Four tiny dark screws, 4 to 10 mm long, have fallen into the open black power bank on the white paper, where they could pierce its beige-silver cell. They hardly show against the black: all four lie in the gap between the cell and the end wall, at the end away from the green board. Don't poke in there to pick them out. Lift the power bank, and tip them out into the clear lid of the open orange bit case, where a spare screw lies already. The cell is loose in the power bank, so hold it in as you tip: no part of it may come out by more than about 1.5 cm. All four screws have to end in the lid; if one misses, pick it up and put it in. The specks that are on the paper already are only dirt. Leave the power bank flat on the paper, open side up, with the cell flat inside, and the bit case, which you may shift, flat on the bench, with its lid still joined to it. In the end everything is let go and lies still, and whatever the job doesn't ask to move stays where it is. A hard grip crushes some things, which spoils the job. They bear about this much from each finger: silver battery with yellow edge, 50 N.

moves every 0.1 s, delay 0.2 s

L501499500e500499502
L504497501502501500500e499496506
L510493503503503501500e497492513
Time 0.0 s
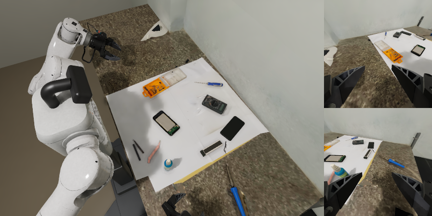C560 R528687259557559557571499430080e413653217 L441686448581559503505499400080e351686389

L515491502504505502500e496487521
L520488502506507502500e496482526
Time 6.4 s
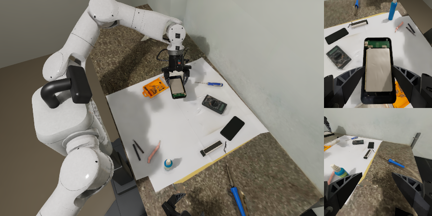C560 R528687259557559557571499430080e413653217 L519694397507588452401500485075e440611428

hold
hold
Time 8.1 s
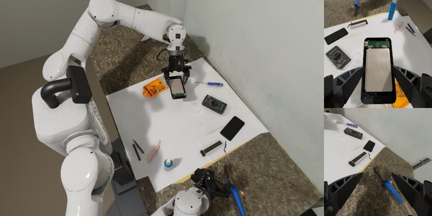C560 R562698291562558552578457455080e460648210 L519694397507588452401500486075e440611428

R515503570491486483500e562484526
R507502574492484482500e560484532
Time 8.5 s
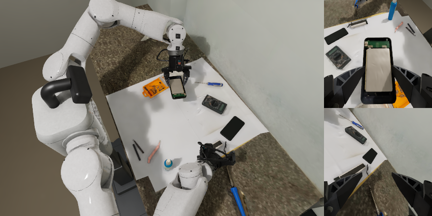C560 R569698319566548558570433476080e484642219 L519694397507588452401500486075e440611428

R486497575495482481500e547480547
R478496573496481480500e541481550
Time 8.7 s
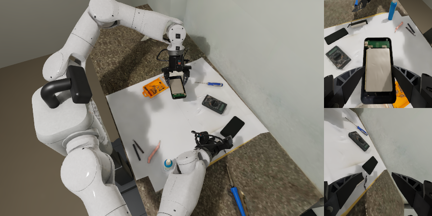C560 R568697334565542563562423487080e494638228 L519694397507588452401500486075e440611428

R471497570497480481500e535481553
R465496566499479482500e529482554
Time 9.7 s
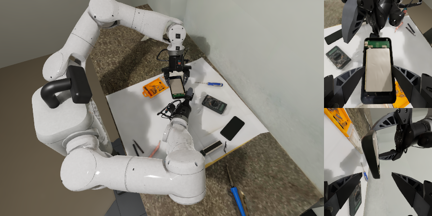C560 R532692387526511596509401509080e515623277 L519694397507588452401500486075e440611428

R473502513501490495500e498495524
R481501509500492496500e498496517
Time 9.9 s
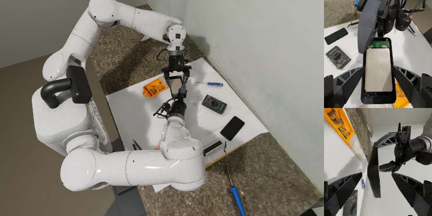C560 R525693391518508598504400508080e515622283 L519694397507588452401500486075e440611428

R489500505500495498500e498497510
R497499502e499499504
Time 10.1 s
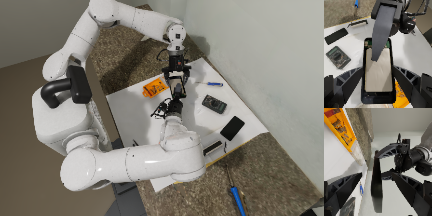C560 R520693393513508599501400508080e514621286 L519694397507588452401500486075e440611428

hold
hold
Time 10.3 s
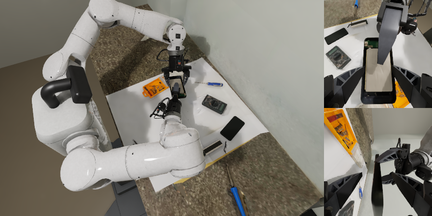C560 R519693393511508599500400508080e514621288 L519694397507588452401500486075e440611428

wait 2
R500500500500500499480
R500499500500500499480
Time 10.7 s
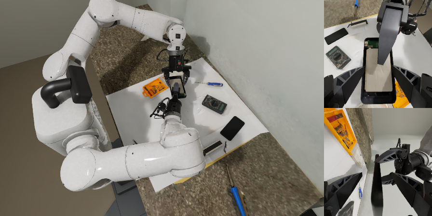C560 R520693393511507599500400508080e514621288 L519694397507588452401500486075e440611428

R500499500500500500460
R499499500500500500460
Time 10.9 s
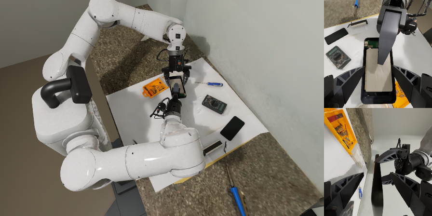C560 R520693393511507599499400508062e514621288 L519694397507588452401500486075e440611428

R499500500500500500460
R500500500500500500470
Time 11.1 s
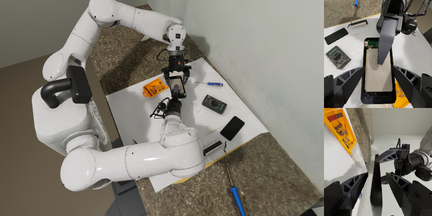C560 R520693393511507599499400507030e514620288 L519694397507588452401500486075e440611428

R500500500500500500484
R499500501500500500487
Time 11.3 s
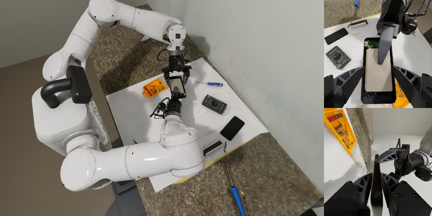C560 R520693393511508599499400508014e514620288 L519694397507588452401500486075e440611428

R499500501500500500488
R499500501500500500488
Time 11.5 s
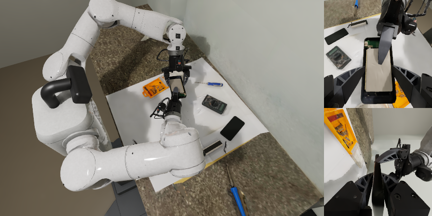C560 R520693393511508599499400508014e514620288 L519694397507588452401500486075e440611428

R499499500
R500499500
R500499500
R499499500
R499499500 L500500500500500500514
R500499500 L500500500500500500506
R500499500 L500500500500500500505
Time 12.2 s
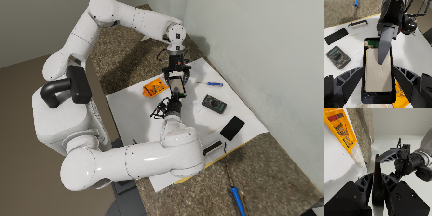C560 R520693393511508599499400508014e514620288 L519694397507588452401500486075e440611428

R500499500
hold
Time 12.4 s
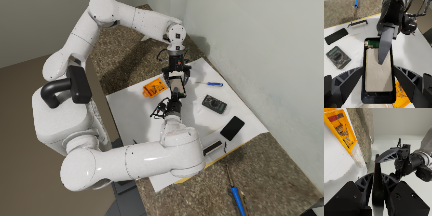C560 R520693393511508599499400508014e514620288 L519694397507588452401500486079e440611428

hold
L500491500
L500483500
L498473505
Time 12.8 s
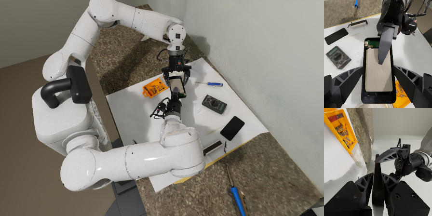C560 R520693393511508599499400508014e514620288 L519693397506588452401499486079e440611428

L496469509
L495467513
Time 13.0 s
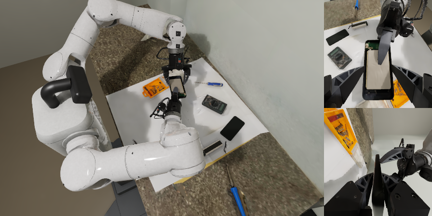C560 R520693393511508599499400508014e514620288 L518689397506588452401499486079e438609428

L495468515
L495471515
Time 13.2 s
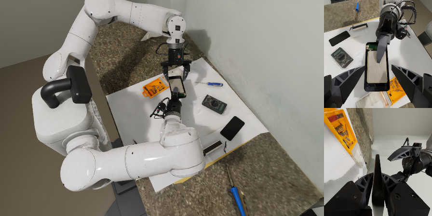C560 R520693393511508599499400508014e514620288 L517683400506588452401499486079e437607428

L495474513
L497485507
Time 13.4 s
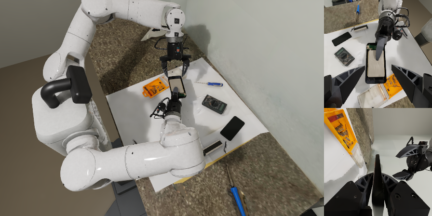C560 R520693393511508599499400508014e514620288 L516677403506588452401499486079e435605428

L500494503
hold
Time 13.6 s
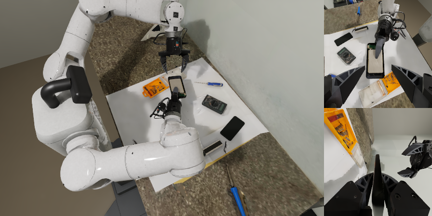C560 R520693393511508599499400508014e514620288 L515673405507588452401500486079e434605428

hold
hold
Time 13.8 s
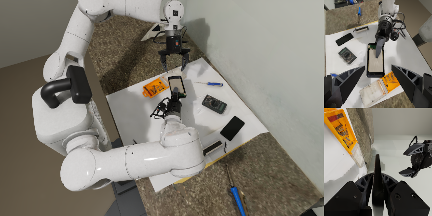C560 R520693393511508599499400508014e514620288 L515673405507588452401500486079e433604428

hold
R500501506500501505490
R500502511499502510490
R499504514498502511490
R499504514498502511490
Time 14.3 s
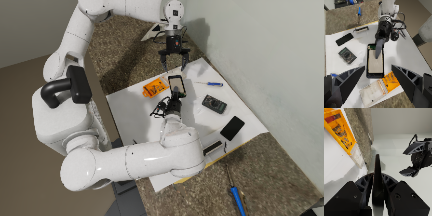C560 R520693395512509599507401508014e514621288 L515673405507588452401500486079e433604428

R498505514498501512490
R498505514498501512490
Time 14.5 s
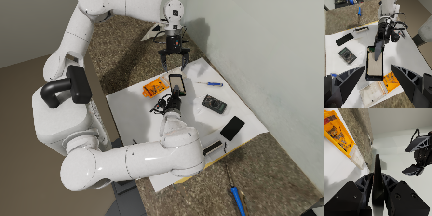C560 R520693398513511598515402509014e514621288 L515673405507588452401500486079e433604428

R499505514498502512490
R499505513498502512490
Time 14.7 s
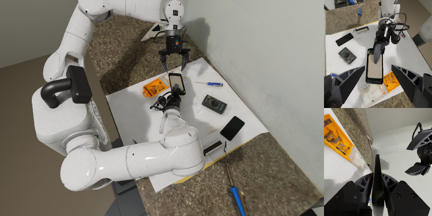C560 R520694400513514598524403510014e514622289 L515673405507588452401500486079e433604428

R499505513499502512490
R498506514499502512490
